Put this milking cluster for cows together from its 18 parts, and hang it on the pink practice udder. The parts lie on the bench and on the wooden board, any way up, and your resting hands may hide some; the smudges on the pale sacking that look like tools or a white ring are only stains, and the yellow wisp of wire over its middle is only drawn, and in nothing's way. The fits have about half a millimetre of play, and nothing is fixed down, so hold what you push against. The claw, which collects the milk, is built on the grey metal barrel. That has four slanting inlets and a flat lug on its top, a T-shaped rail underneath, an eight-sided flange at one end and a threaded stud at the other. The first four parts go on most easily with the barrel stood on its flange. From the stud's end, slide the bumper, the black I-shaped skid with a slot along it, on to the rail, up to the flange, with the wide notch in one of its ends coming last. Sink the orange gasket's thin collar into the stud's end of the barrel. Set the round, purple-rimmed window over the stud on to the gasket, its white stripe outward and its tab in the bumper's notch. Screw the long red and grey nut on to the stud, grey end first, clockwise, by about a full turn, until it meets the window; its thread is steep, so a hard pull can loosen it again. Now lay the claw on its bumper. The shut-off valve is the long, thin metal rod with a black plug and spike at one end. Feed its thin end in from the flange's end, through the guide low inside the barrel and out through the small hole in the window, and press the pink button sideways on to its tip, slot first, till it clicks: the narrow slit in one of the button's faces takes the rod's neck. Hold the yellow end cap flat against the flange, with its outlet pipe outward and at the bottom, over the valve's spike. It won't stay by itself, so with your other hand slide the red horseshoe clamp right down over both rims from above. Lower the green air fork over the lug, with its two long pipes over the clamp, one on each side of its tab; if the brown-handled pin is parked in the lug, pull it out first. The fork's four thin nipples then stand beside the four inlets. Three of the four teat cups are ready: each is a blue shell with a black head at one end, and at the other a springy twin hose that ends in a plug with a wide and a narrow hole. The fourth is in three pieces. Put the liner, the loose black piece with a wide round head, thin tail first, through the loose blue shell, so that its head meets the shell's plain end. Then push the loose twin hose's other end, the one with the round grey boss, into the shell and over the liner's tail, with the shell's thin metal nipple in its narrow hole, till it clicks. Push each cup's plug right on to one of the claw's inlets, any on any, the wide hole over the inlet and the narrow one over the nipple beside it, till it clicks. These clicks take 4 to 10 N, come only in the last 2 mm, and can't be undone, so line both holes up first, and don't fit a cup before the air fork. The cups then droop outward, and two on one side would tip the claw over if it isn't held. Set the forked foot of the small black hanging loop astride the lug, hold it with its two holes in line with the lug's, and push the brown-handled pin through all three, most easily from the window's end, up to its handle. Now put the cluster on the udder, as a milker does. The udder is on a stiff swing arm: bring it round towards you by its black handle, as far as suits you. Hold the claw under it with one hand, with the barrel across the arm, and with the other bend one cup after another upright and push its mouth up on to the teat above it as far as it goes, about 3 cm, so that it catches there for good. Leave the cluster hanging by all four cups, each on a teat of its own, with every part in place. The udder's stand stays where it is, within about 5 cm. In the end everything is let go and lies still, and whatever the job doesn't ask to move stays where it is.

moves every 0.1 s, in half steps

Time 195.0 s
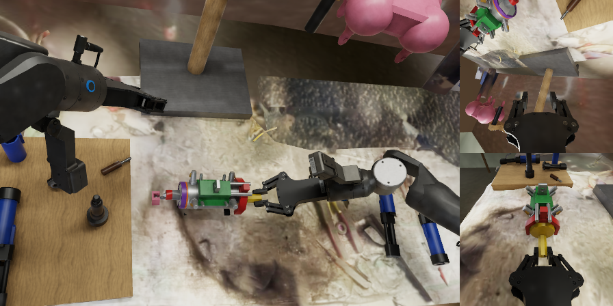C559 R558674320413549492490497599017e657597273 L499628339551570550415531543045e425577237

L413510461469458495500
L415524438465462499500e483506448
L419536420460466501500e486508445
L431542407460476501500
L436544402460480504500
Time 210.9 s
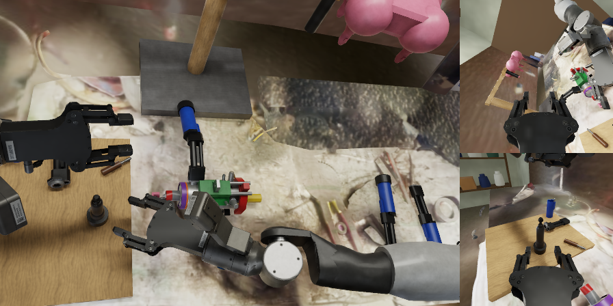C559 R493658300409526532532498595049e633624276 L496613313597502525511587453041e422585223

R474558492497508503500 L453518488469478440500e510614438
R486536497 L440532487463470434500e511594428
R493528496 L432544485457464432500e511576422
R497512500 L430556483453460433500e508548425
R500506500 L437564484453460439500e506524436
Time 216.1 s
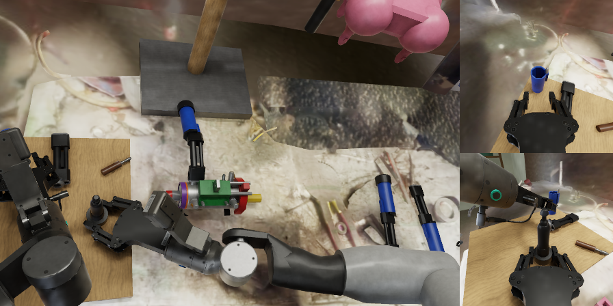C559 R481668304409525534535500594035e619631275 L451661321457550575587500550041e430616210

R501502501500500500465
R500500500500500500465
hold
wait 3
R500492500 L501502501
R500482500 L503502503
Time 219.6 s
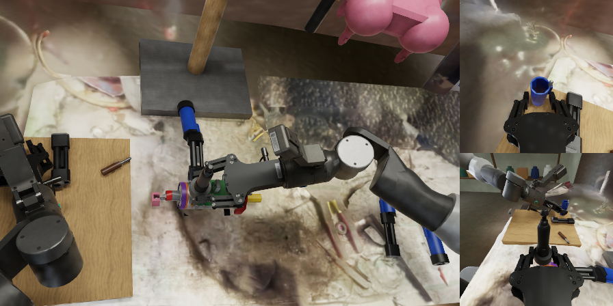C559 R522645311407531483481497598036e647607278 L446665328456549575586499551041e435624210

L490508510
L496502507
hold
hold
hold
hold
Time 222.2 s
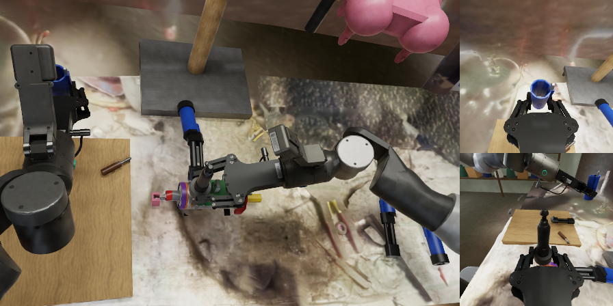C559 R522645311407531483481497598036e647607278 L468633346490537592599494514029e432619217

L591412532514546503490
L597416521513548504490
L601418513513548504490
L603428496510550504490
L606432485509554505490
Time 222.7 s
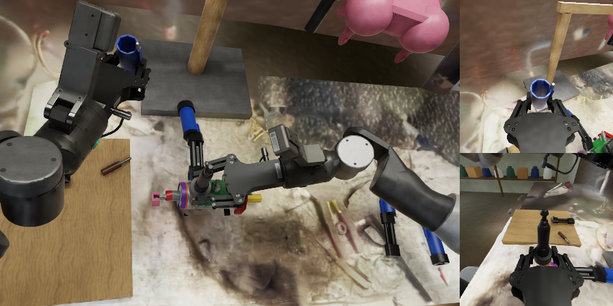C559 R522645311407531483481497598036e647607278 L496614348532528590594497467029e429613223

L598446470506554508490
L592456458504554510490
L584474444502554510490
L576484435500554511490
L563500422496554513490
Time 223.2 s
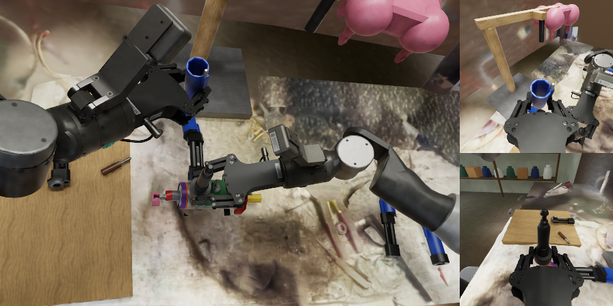C559 R522645311407531483481497598036e647607278 L518607335567531567570504428029e428607228

L555508411493554513490
L535518417493546513490
L524522423492538511490
L510522438492530509490
L505522449493524507490
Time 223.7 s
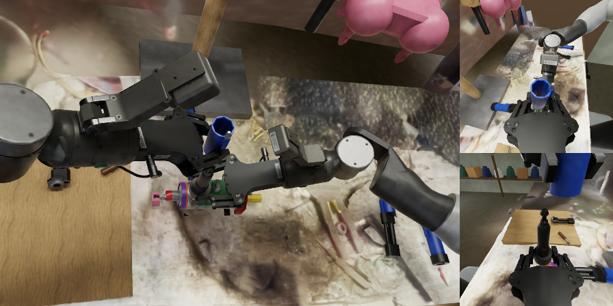C559 R522645311407531483481497598036e647607278 L527611313585543531533503406029e426602228

L501516470497514506490
L501510482499508501490
L500504492
L500504497
hold
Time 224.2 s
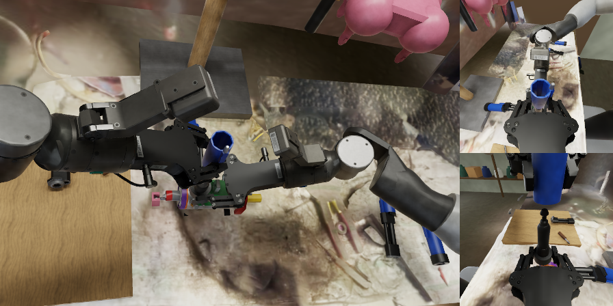C559 R522645311407531483481497598036e647607278 L527613310586544526528503404029e425602228

hold
L501504499
L504508498
L504520498500500497490
L504530498
L503542500
L501544501
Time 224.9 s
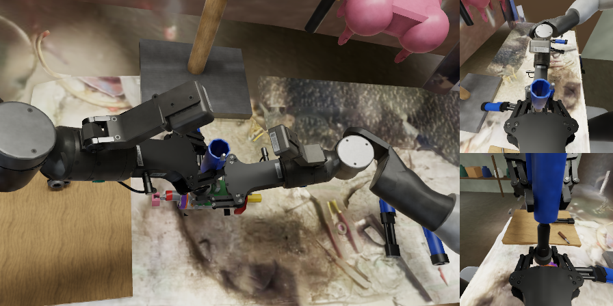C559 R522645311407531483481497598036e647607278 L528620310586543527528503404029e426603227

L503546500
L503546500
L503540500
L503534500
L503528500
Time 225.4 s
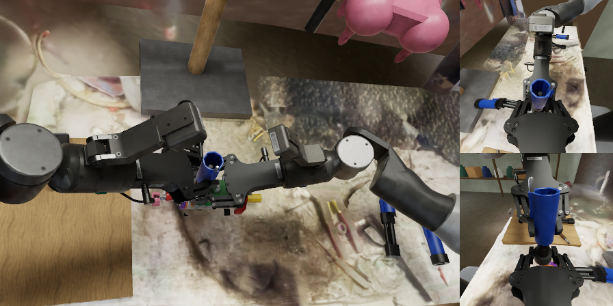C559 R522645311407531483481497598036e647607278 L529629310586543527528503404029e426605226

L503522500
L501514501
L501508501
L500504500
hold
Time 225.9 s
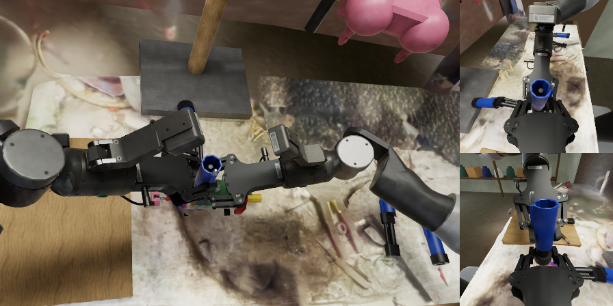C559 R522645311407531483481497598036e647607278 L529632310586543526528502404029e427606226

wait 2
L500504500500500503490
L500508500499500507490
L501516501
L504522501
L503524500
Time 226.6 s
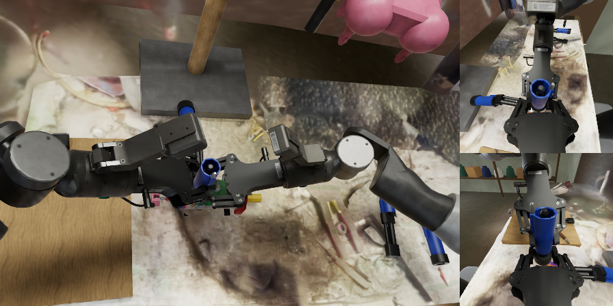C559 R522645311407531483481497598036e647607278 L529636310585546526528503404029e427607227

L501522501
L501514501
L500508500
hold
hold
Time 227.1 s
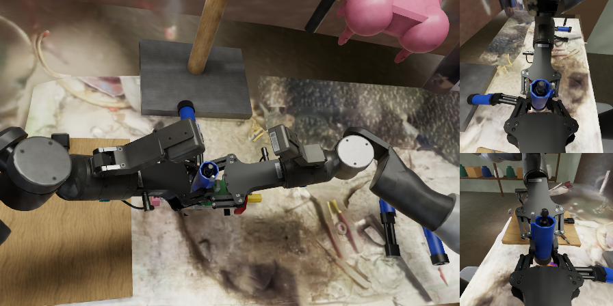C559 R522645311407531483481497598036e647607278 L529638310585546526528503404029e427608226

hold
hold
L501500501500500500514
L501500501500500500512
L500500500500500500510
L501500499
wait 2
L490494496
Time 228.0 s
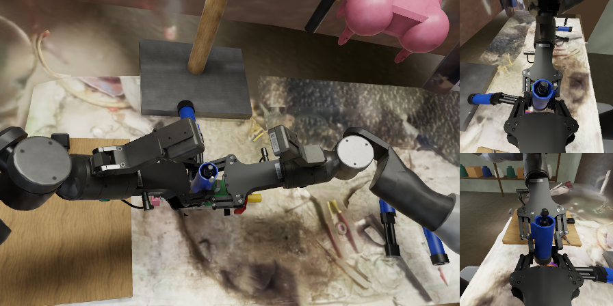C559 R522645311407531483481497598036e647607278 L528639311585546526528503404039e427607226

L480488492
L462484494504502501500
L452484493509506503500
L436504503524518509500
L428522514537528516500
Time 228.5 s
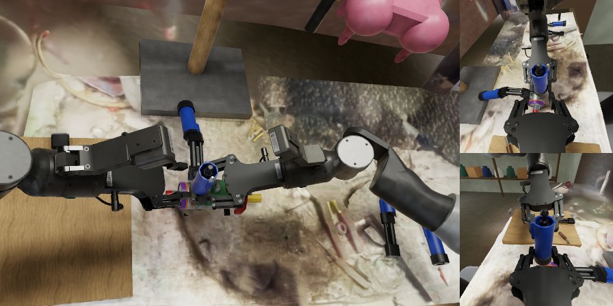C559 R522645311407531483481497598036e647607278 L517638309585547523517517403039e425603223

L425528520536532520500
L431526520534534522500
L437522520533536523500
L440520517529536525500
L442518520527538526500
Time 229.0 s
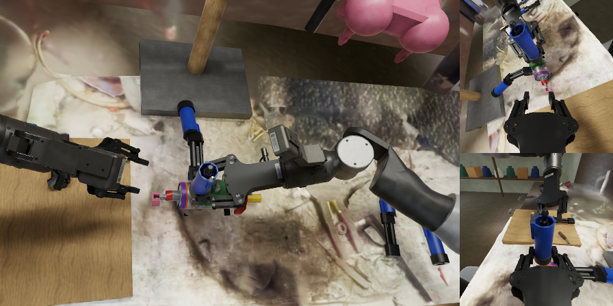C559 R522645311407531483481497598036e647607278 L500645312579560510478544413039e426603229

L442518520528538529500
L445516520525538529500e507474545
L447516518522538532500e498448545
L445518517519538538500
L445516517518536539500
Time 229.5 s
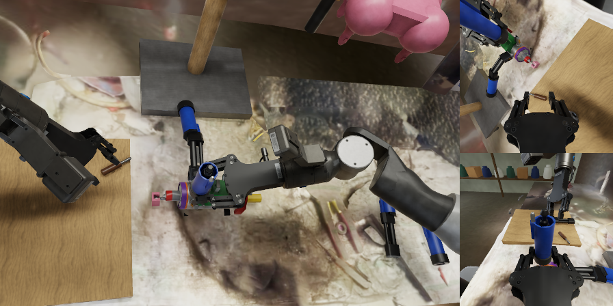C559 R522645311407531483481497598036e647607278 L486651315560580498437546438039e428595240

L447516515515536539500
L447516515514536541500
L448514514511536544500
L451514514509534545500
L455512512507528539500
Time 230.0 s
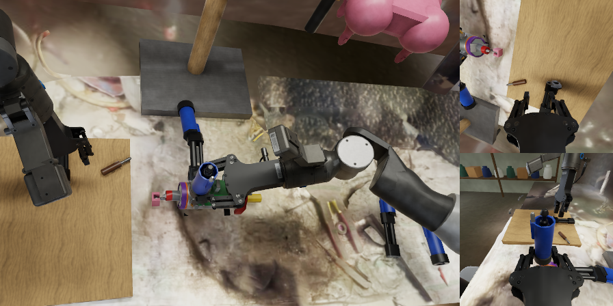C559 R522645311407531483481497598036e647607278 L472657318524597494408521466039e431583249

L463510509505524535500
L472508506502518530500
L482504505500516523500
L487502505500510514500
L494500503500506508500
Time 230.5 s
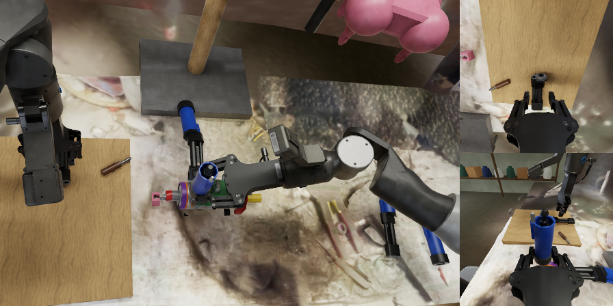C559 R522645311407531483481497598036e647607278 L466659320503600493402502479039e434578254

Le506476506
Le503478503
L496496502
hold
hold
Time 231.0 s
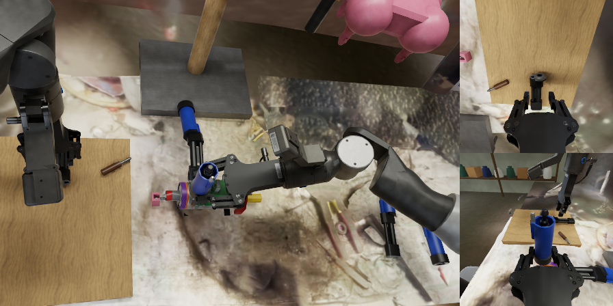C559 R522645311407531483481497598036e647607278 L466659320502600493402500479039e434575254

hold
L503506500501500499506
L504516501501500499506
L506526497
L506532497e507488510
L506534497e509482511
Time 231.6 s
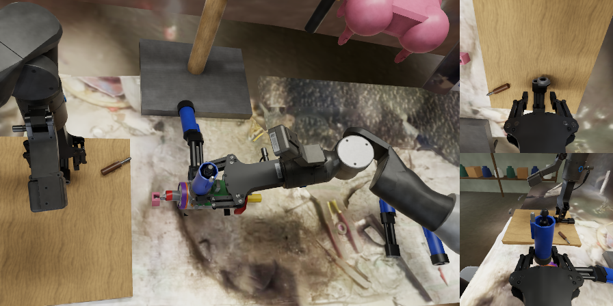C559 R522645311407531483481497598036e647607278 L467664320503600494402502480045e435575255

L499532499
L499526499
L501522496
L501514499e506488506
L501508499e507482507
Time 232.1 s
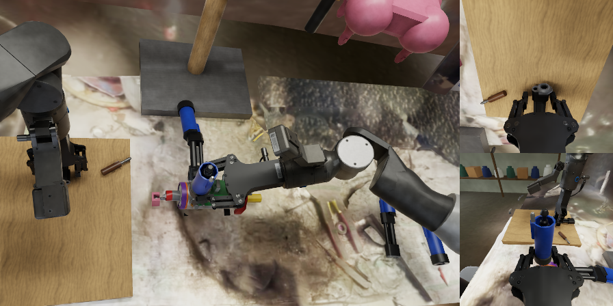C559 R522645311407531483481497598036e647607278 L467670319503600494402502480045e436575257

hold
hold
hold
hold
L501500501501500501460
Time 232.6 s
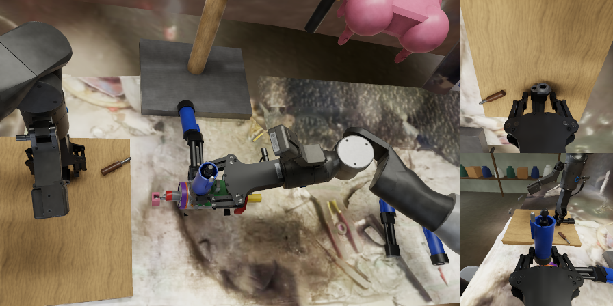C559 R522645311407531483481497598036e647607278 L467670319502600494402501479039e437573257

L501500501501500501460
L501500499500500500468
L500500500500500500471
L500500500500500500470
L500500500500500500470
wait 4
L500490500
L500478500
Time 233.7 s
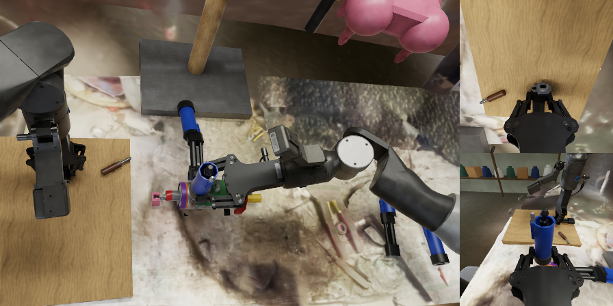C559 R522645311407531483481497598036e647607278 L467669320502600494402500480031e436572256

L500462500
L499454499
L516434498513508493490e482458466
L532416495525518485490e466462440
L544410492536526479490
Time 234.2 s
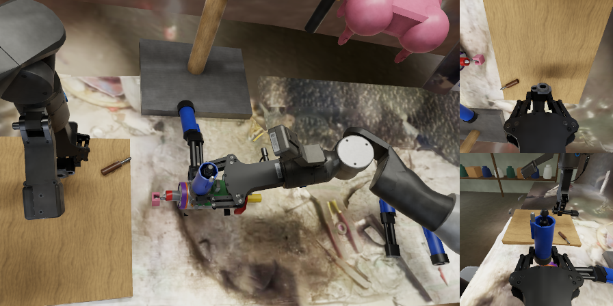C559 R522645311407531483481497598036e647607278 L471653319508599506401509489031e432567248

L555412492543528475490
L562418487543530472490
L563422486543532472490
L562428485542530474490
L560434483542530474490
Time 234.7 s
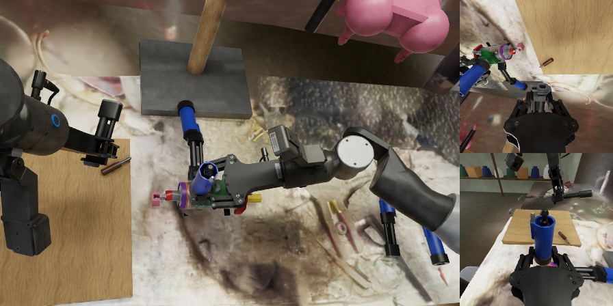C559 R522645311407531483481497598036e647607278 L487634317536586537407529524031e422573226

L559440485543530475490
L559444485542528474490
L560450483542530474490
L558456483540530475490
L556462482540530475490
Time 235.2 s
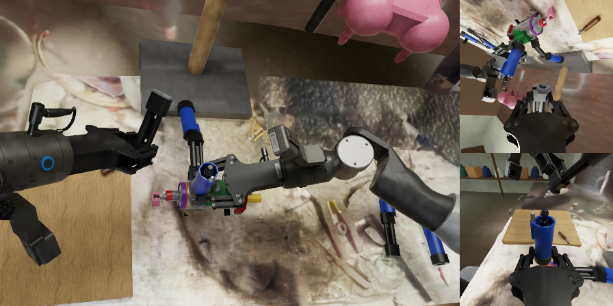C559 R522645311407531483481497598036e647607278 L503619314566555551427530561031e420578212

L555468483540530475490
L555476483539528474490
L555480483539528474490
L555488483539530477490
L556492485539530477490
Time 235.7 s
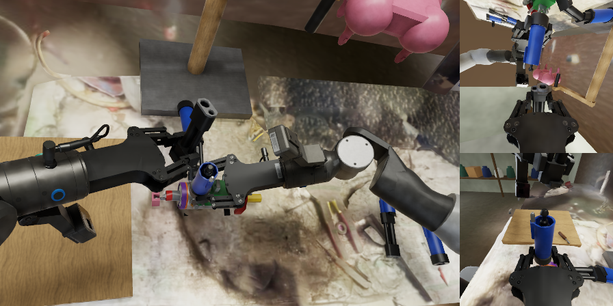C559 R522645311407531483481497598036e647607278 L516612311586521546451516585031e420580212

L549498486534526479490
L541504489528524482490
L532506492522518485490
L527510495517514488490
L517510497510508493490
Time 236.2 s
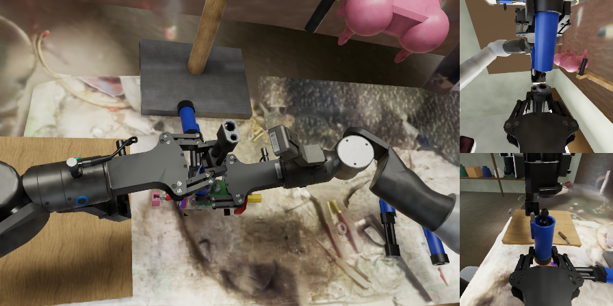C559 R522645311407531483481497598036e647607278 L527610308595496530470499595031e422582226

L508508500506504497490e505516515
L501504501e502512504
hold
hold
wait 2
L500504500501500499490
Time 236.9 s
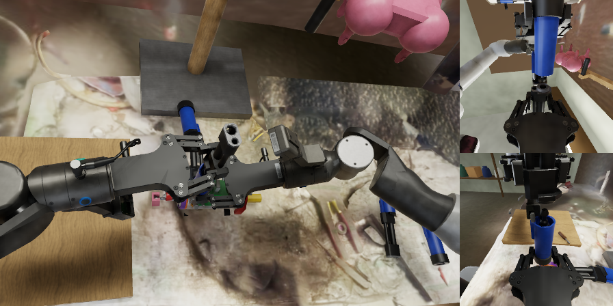C559 R522645311407531483481497598036e647607278 L528611308596494528472497596031e422584228

L500506500501498496490
L500514500
L500522500
L499520501
L499516501
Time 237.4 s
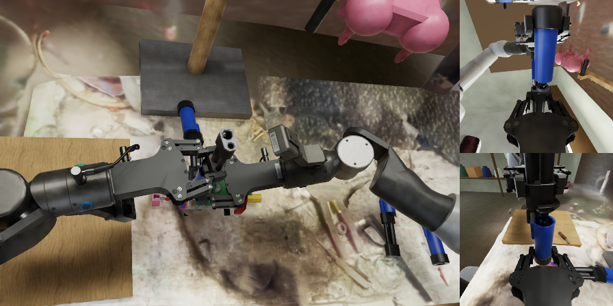C559 R522645311407531483481497598036e647607278 L528614308595492529471496596031e423585229

L500510500
L500508500
L500504500
hold
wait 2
L500506500
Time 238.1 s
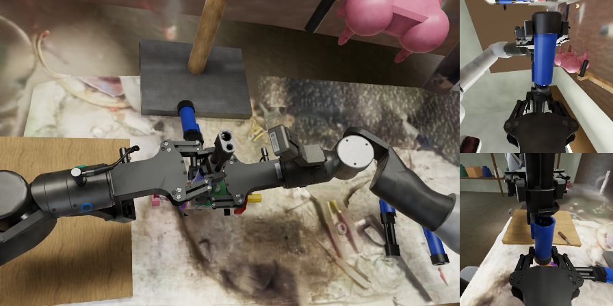C559 R522645311407531483481497598036e647607278 L528615308595492529471497596031e423585230

L500508500
L500510500
L500512500
L500512500
L500508500
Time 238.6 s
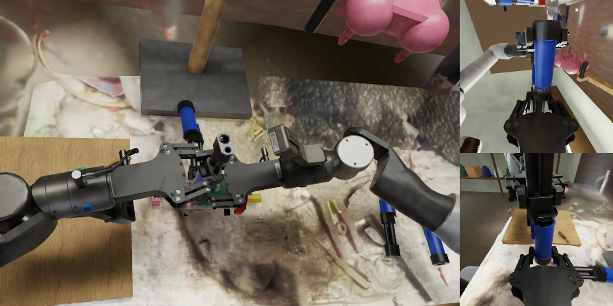C559 R522645311407532483481497598036e647607278 L528617308595492529471497596031e423586230

hold
L500504500
hold
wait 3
L500506500
L501508501499500499490
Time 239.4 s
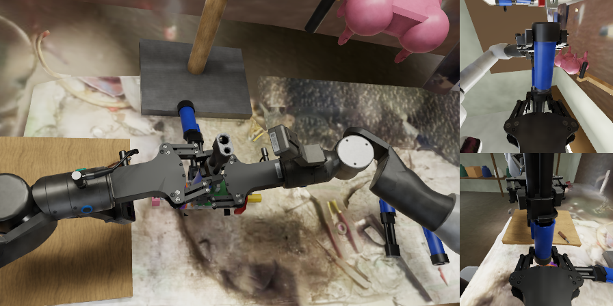C559 R522645311407532483481497598036e647607278 L528618308595492529471496596031e423586231

L501512501
L501516501
L500516500497500503490
L500516500
L500516500
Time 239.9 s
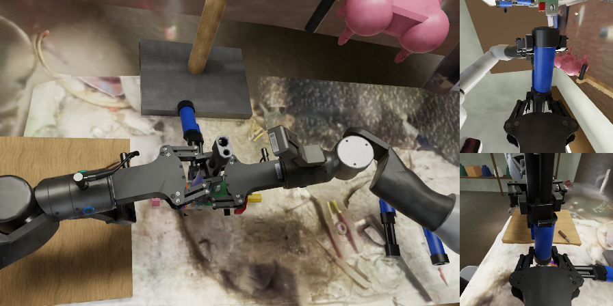C559 R522646311407532483481497598036e647607278 L528620308595492529471497596031e423587232

R499496499 L500516500499498504490
R499496499 L500516500
R499496499 L499512499
R497496497 L497512500
R497496497 L497512500
R499496499 L497512500
R499496499 L497512500
R497496497 L497512500
R497496497 L497512500
R499496499 L497512500
R499496499 L497512500
R497496497 L497512500
R497496497 L497512500
R499496499 L497512500
R499496499 L497512500
R497496497 L497512500
R497496497 L499508499499500501514
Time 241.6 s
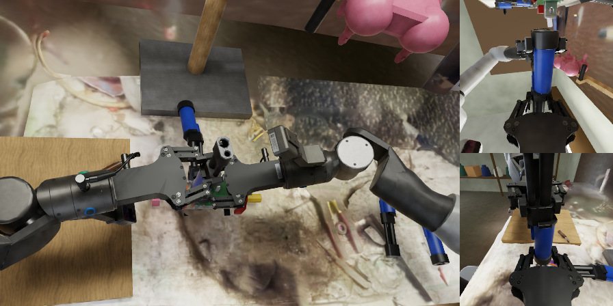C559 R522646311407532483481497598036e648607278 L528621308595493529470496595031e424587232

R499496499 L500504500500500500512
R499496499 L500504500500500500510
R503504503
R503504503
R504506504
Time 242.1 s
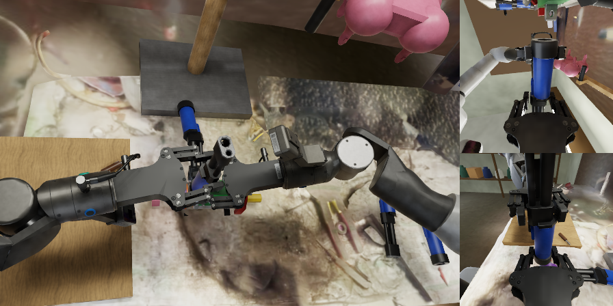C559 R521644310406531482480496598036e648606278 L528621308595493529470496595041e423587232

R504506504
R503506503
R503506503
R504506504
R504506504
R503506503
R504508504
R504508504
R503506503
R517496508505500489490 L487500496
R531484511511498480490 L474500492
R550468526522494471490 L455494498493498499500
R560462535529494467490 L443486501487496499500
R571452556540494467490 L444468521469492495500
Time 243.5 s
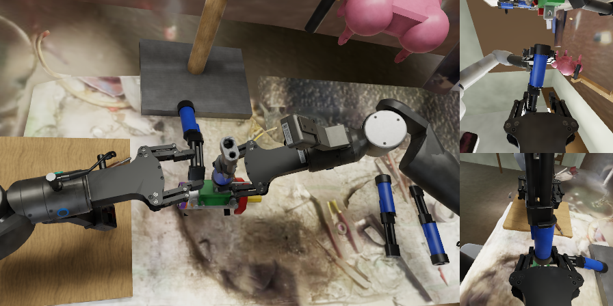C559 R529639314414549484475488596036e651598279 L521620307595494530470501595041e422585227

R578448563546492466490 L451450536452490490500
R578444569549494469490e520452494 L468446539449490490500
R575442569552494472490e518462490 L478454537447490491500
R568440568553492479490 L492462534447492491500
R565438565553490482490 L502466532447492491500
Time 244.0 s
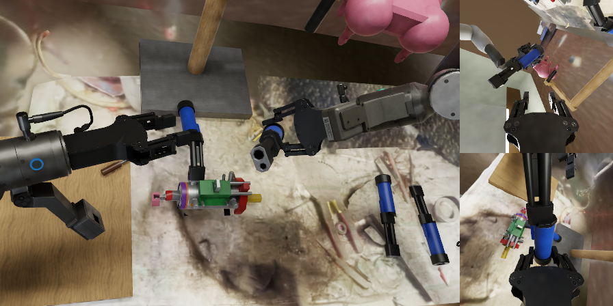C559 R549623331432573508458452577036e656585277 L512610318591504541463554576041e421581222

R561442561553490485490 L516474532446494493500
R555442555556490487490 L525478532446496493500
R545444546555488492490 L532484533446494493500
R538446539555488495490 L536488532446494493500
R529450530555488497490 L543492527446496493500
